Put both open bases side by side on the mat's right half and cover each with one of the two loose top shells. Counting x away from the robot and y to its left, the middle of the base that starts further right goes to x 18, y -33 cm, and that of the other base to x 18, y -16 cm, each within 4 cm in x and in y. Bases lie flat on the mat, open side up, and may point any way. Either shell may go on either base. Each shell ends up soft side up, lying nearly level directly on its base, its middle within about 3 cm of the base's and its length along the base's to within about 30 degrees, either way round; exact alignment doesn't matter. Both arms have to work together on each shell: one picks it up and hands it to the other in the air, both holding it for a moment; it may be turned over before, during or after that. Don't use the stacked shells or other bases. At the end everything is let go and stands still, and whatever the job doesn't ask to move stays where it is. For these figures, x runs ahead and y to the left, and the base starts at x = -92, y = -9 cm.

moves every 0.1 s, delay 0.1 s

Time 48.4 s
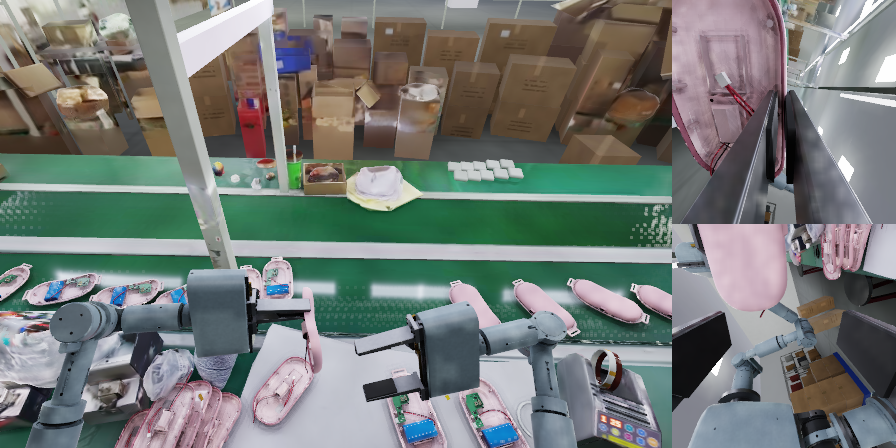C540 R508624311402507482512595471087e569645244 L485618333598510516506404527005e404648243 E500540

R505487503504501507500e499499500
R502496501e500500499
hold
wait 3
R485500501e497500498
R454501501e490499494
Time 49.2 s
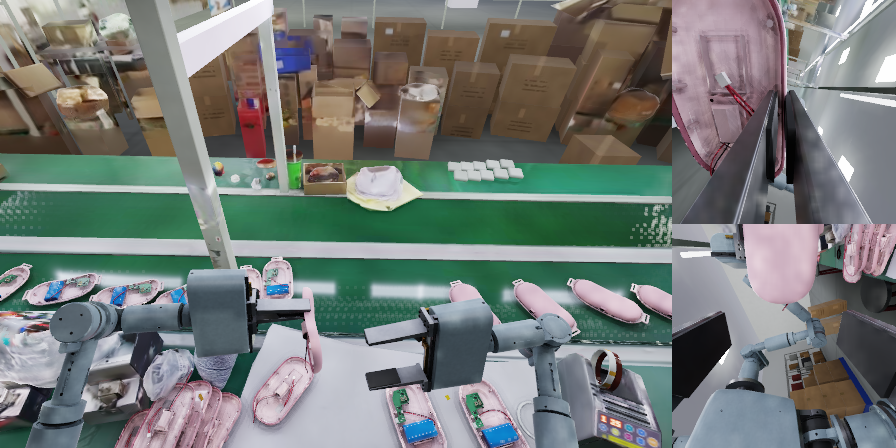C540 R507621313401501484506597475087e567645244 L485618333598510516506404527005e404648243 E500540

R433502498e484499492
R445502495e487499493
R477501496e495500497
R496501498
R500500500
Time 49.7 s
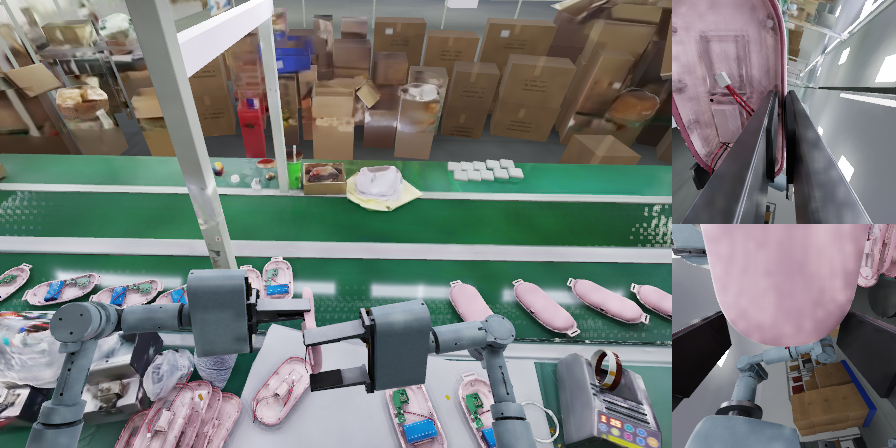C540 R486622312401501483506597475087e563644242 L485618333598510516506404527005e404648243 E500540

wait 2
R500501503
R500503506
R499503507
R499501504501500500495e510502504 Le489500500
R500500501501500500495e510503502 Le489500500
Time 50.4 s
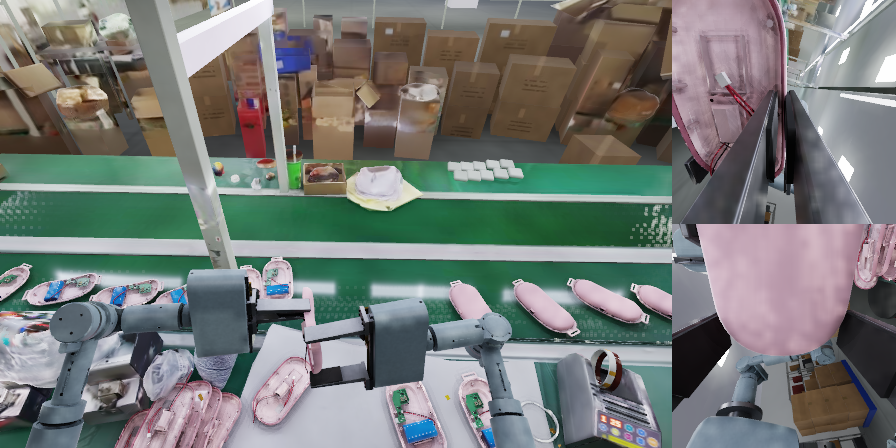C540 R486622314401501484505597475084e564644243 L484617334598510516505404527005e404648243 E500540

R501501500500500500489
R500500500500500500489
R500500500500500500489
R500500500500500500495
R500500500500500500495
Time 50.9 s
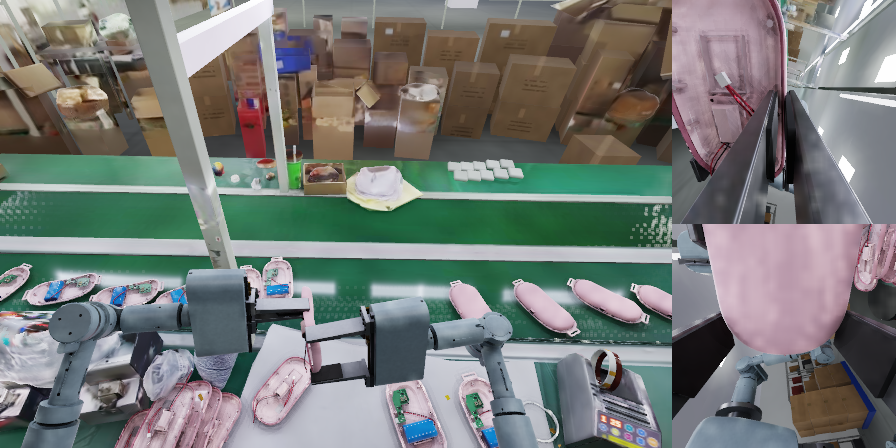C540 R486623314401501483505597475082e566645243 L484618334598510516506404527005e401648243 E500540

R500500500500500500495
R500500500500500500505
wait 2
L500500500500500500520
L500500500500500500520
L500500500500500500508
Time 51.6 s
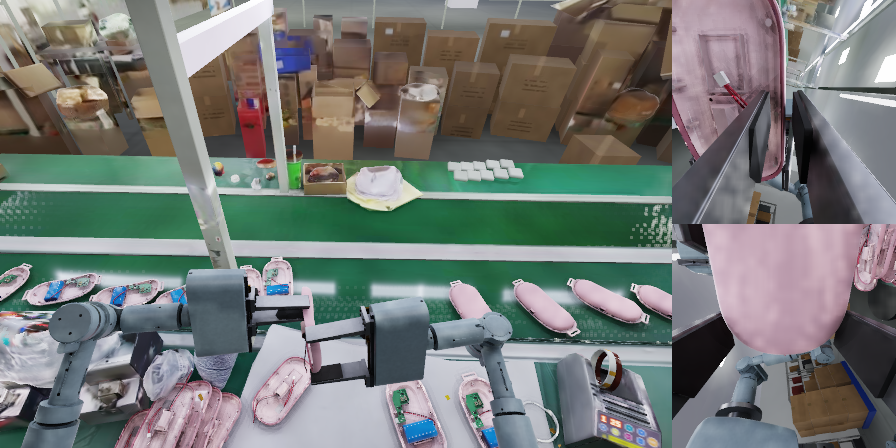C540 R486623314401501483505597475082e566645243 L484618334598510516506404527024e401648243 E500540

hold
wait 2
R504496501 L496496500
R509493502 L492492499
R511492502 L490491498
R510492502e514502505 L489491499
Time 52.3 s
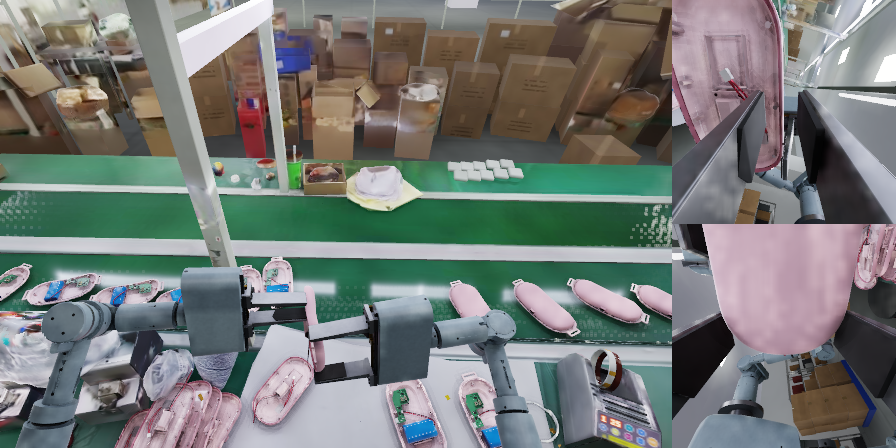C540 R489621314401501483506597475082e568645244 L482615333598510516506404527024e400648244 E500540

R509492502e515503505 L490492499e488499503
R505497501 L495496500e491499501
hold
hold
hold
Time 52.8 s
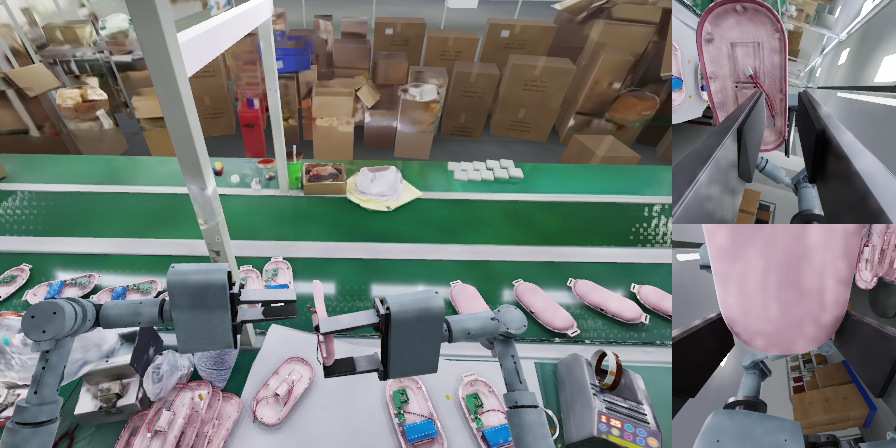C540 R491619315401501483505597475082e572645245 L479613333598511516506404527024e397648244 E500540

R501504499501500499500e501500499
R504514498503500495500e504502497
R508528497506501489500e508503495
R514541496510501485500e511504493
R522553495512501481500e514505491
R531560495512500477500e517506489
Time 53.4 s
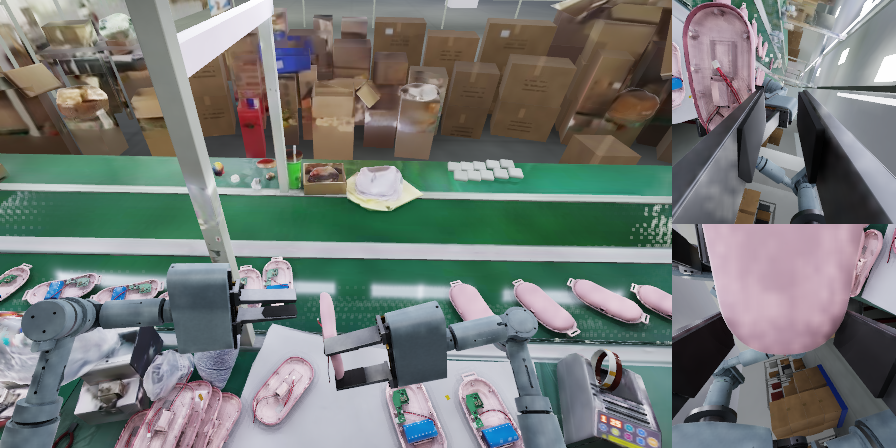C540 R497636313404525486527596489082e576647243 L479613333598510516506404527024e397648244 E500540

R542565495513499473500e519506489
R552566495513499471500e520506487
R563565493512498470500e522506484
R572561492510497469500e523505485
R578553491509496469500e522504485
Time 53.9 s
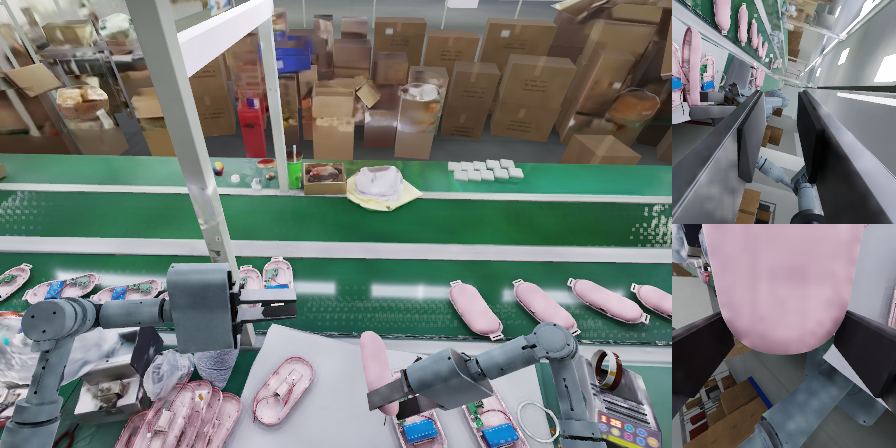C540 R528671310433574495573567511082e587650236 L479613333598510516506404527024e397648244 E500540

R582543490507496470500e522503485
R583533489505497471500e521502485
R582524487504497472500e520502486
R573515487502497476500e518501487
R564507487501498479500e516500489
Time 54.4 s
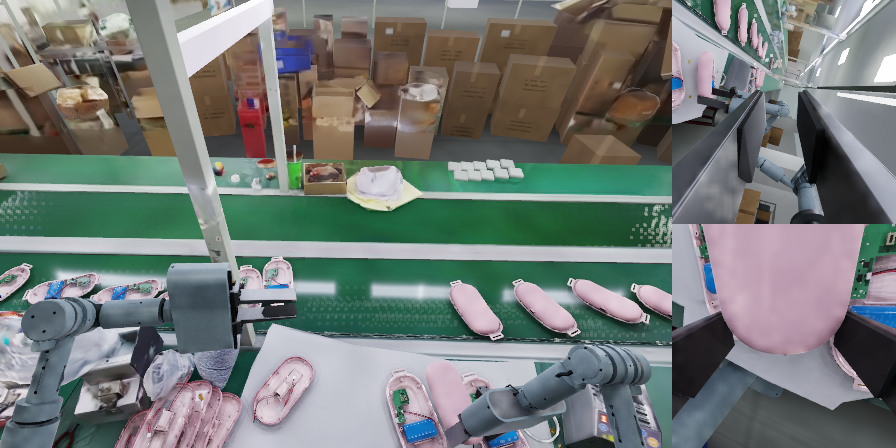C540 R571688304481598500596519523082e597651229 L479613333598510516506404527024e397648244 E500540

R553502488500499483500e513500491
R538500491500499488500e509500493
R521500495500500493500e505500496
R508500498e502500498
hold
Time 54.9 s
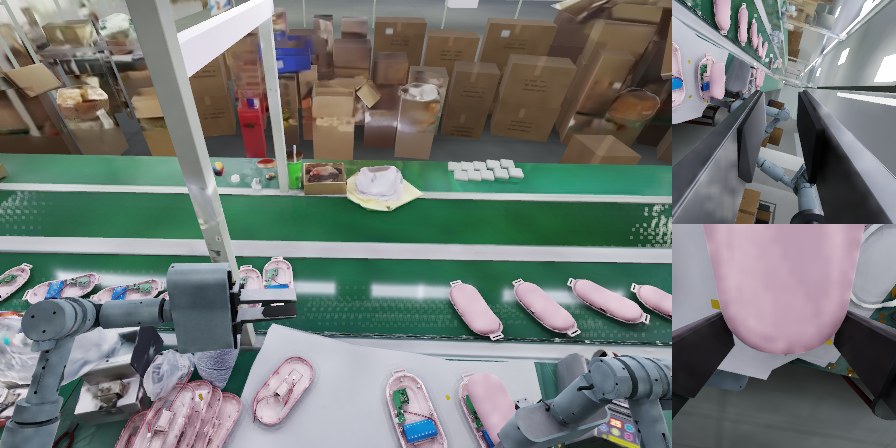C540 R588688300500600500597500523082e602651225 L479613333598510516506404527024e397648245 E500540

hold
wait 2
L504505499500501501500e501500502
L513520498501504507500e502498507
L525539495503508514500e504496514
L533555491506512520500e505494519
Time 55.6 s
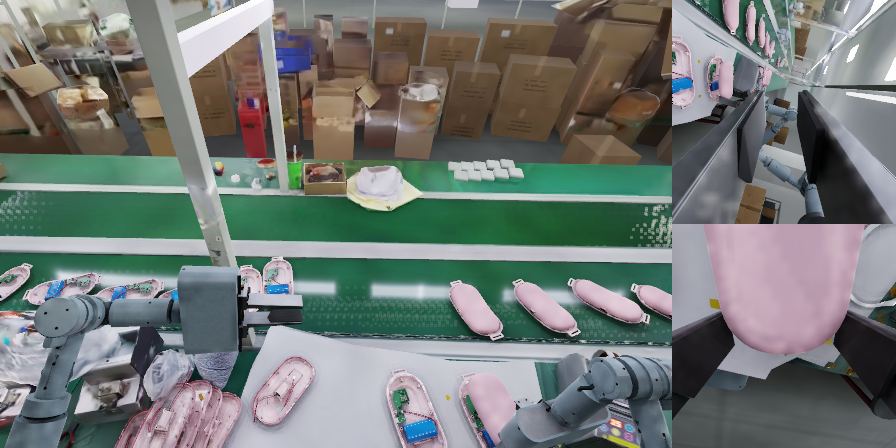C540 R588688300500600500597500523082e602651225 L484622332597521510518405524024e397647248 E500540

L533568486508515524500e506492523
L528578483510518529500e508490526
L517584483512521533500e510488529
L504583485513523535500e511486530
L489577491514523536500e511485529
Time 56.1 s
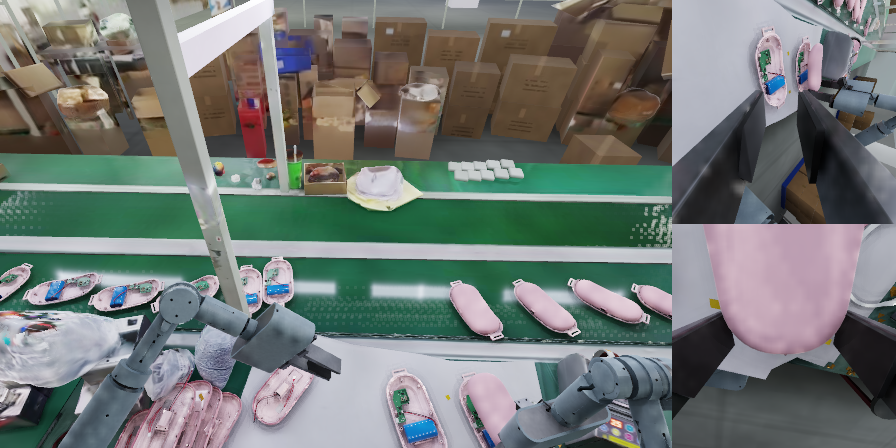C540 R588688300500600500597500523082e602651225 L495665323569572489571430491024e401641261 E500540

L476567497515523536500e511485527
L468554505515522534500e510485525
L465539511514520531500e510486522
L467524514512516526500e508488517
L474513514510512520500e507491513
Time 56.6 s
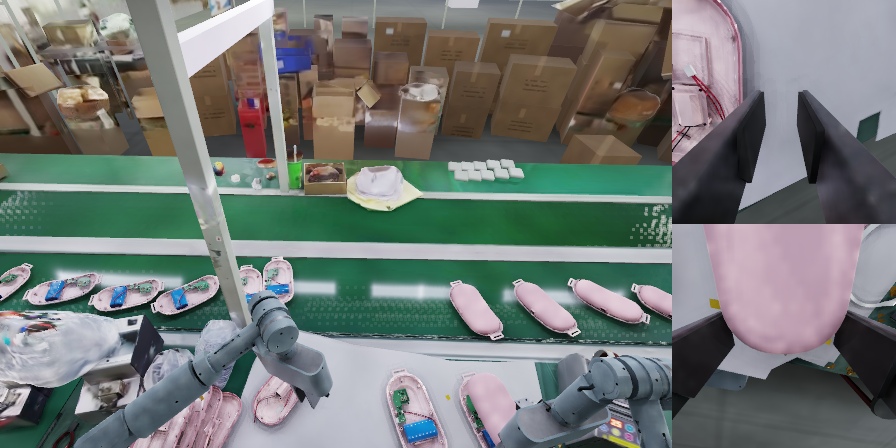C540 R588688300500600500597500523082e602651225 L479692326511599496585489448024e406635273 E500540

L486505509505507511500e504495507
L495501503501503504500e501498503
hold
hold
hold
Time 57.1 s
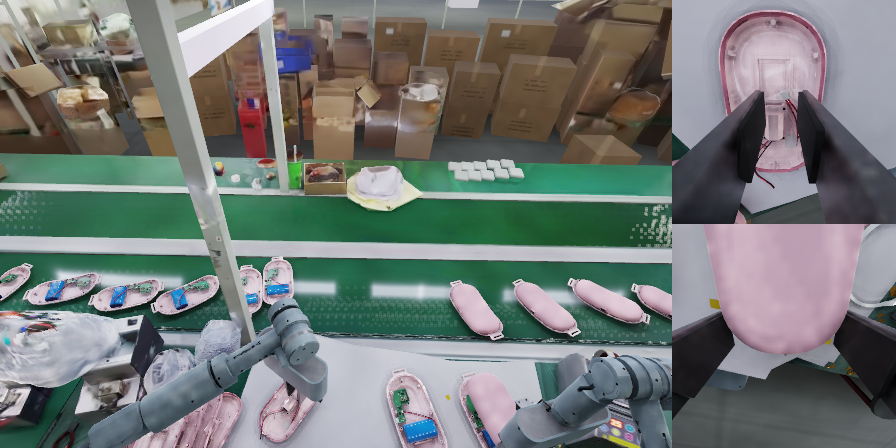C540 R588688300500600500597500523082e602651225 L475693328500600500582500443024e408633275 E500540

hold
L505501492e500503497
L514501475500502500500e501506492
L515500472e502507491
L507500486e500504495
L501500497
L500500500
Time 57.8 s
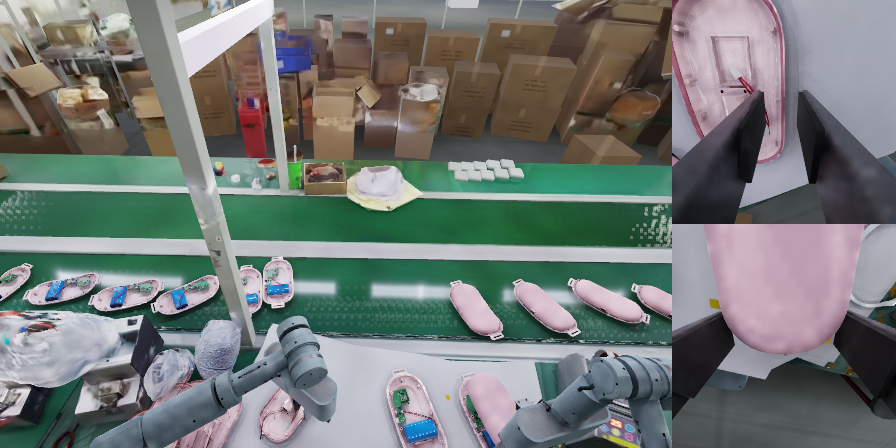C540 R588688300500600500597500523082e602651225 L480693320500600499581500441024e409634273 E500540

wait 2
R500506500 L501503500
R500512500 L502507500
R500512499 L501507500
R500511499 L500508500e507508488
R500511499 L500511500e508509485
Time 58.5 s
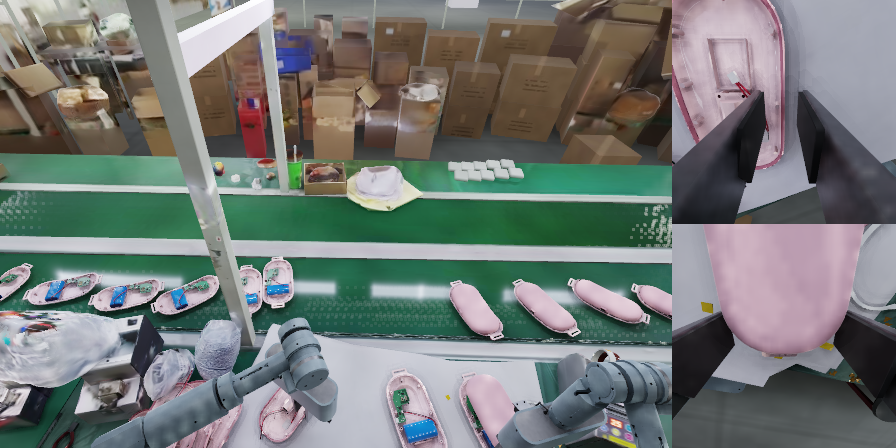C540 R589693301500600500597500523082e602651223 L480696321500600500580500441024e409635273 E500540

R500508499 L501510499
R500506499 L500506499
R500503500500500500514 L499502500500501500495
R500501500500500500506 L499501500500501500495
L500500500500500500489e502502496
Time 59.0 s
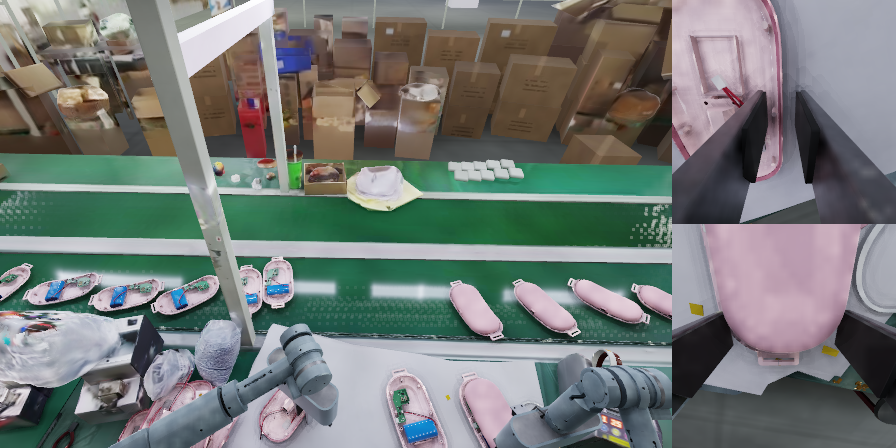C540 R589695301500600500597500523087e602651222 L480699320500600500580500440020e411637269 E500540

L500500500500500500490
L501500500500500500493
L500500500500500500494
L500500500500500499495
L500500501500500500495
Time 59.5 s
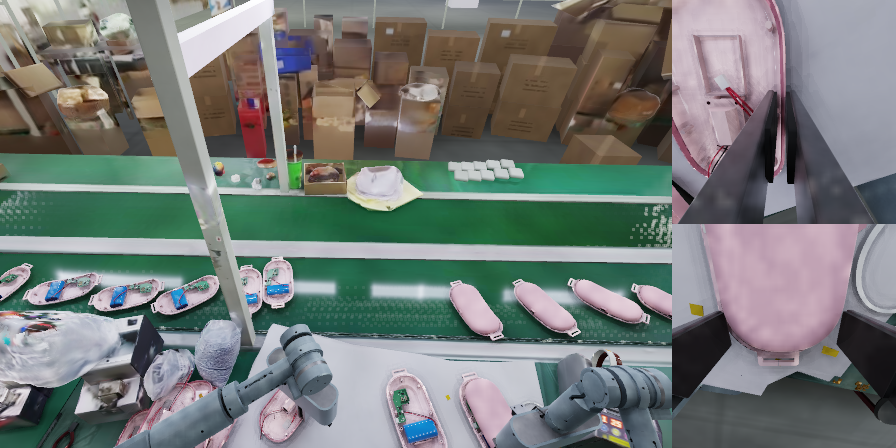C540 R589695301500600500597500523087e602651222 L480699320500600500580500441005e412637269 E500540

L500500500500500500495
R500494500 L500493500500500500505
R500487500 L500488500
R500492500 L501492501
R500494501 L500492500
R500491500 L500488500
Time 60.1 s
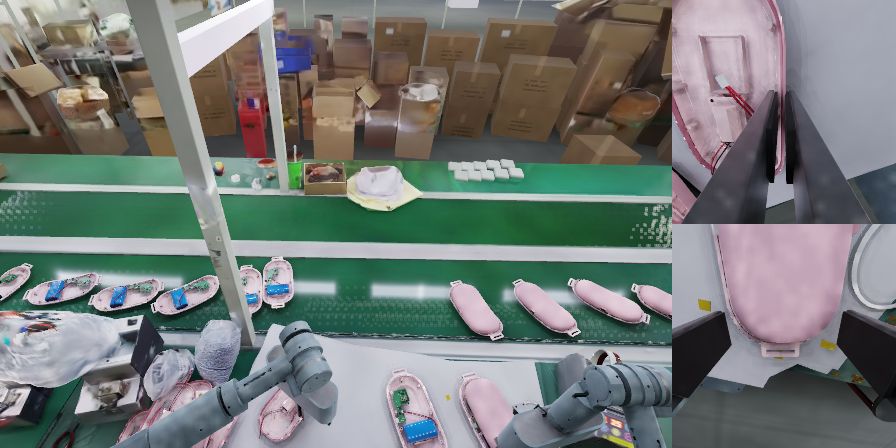C540 R588692300500600500597500523087e602651223 L480695320499600500580500440004e412637269 E500540

R500489501 L501486501
R500489501 L501486501e504500499
R500489501 L500486501e504500499
R500490501 L501486500
R500493501 L501490500
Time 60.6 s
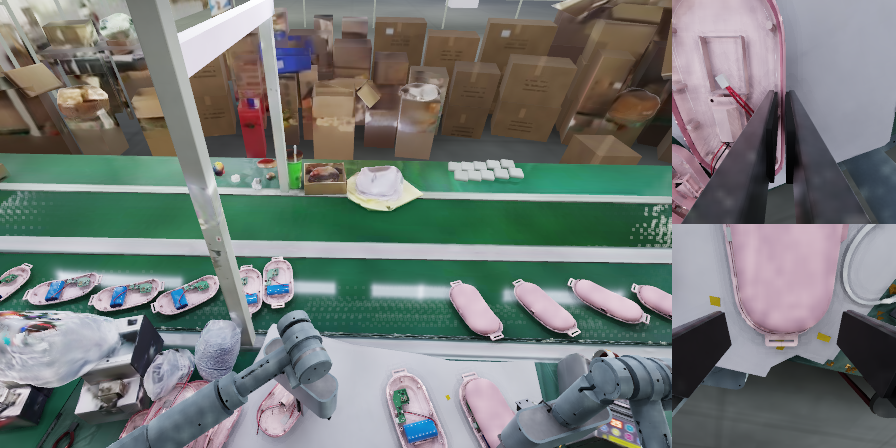C540 R588687300500600500597500524087e602651225 L480688320499600500580500440004e414636270 E500540

R500497500 L500496501
hold
hold
hold
L503499498499499497500e499502498
L511497494496495491500e497504495
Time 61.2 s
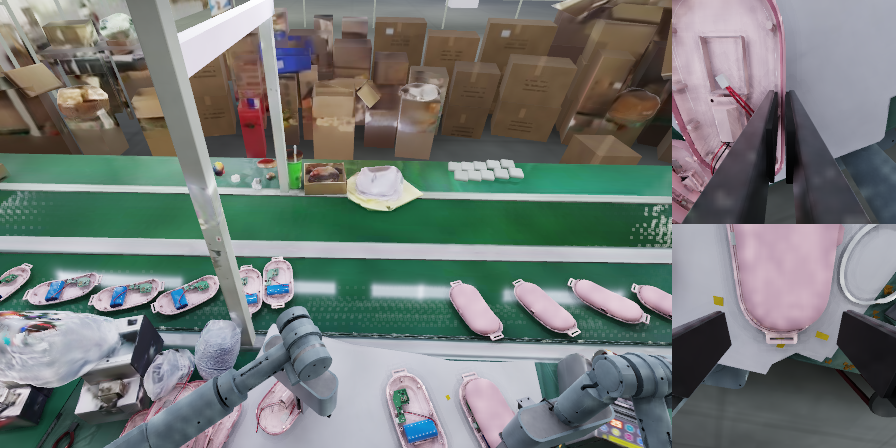C540 R588686300500600500597500524087e602651226 L481686320501600500580499441004e414636269 E500540

L520493491492491484500e495506491
L528486489489487478500e494508487
L532475490486483473500e492510483
L532462496484480468500e491512480
L526448504484478465500e490513477
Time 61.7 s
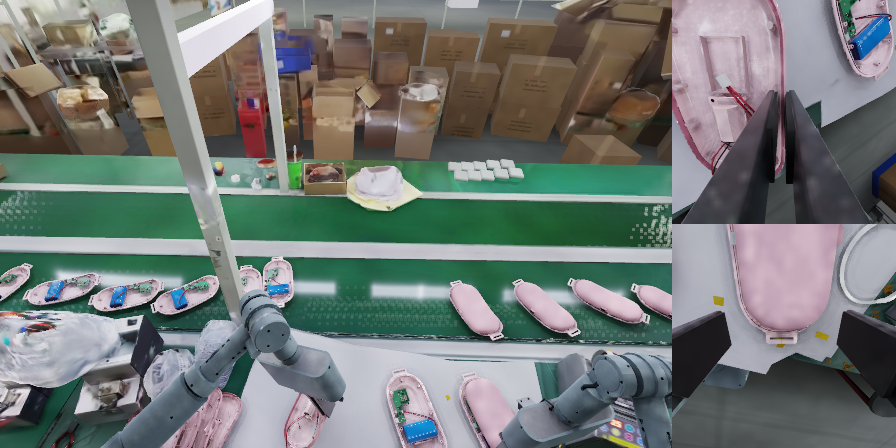C540 R588686300500600500597500524087e602651226 L497674316548586485581450469004e411640262 E500540

L516436513484476465500e491512475
L504429520485476465500e492512474
L490424526487477466500e492511474
L478428526489480469500e493509476
L469436525491482473500e494507478
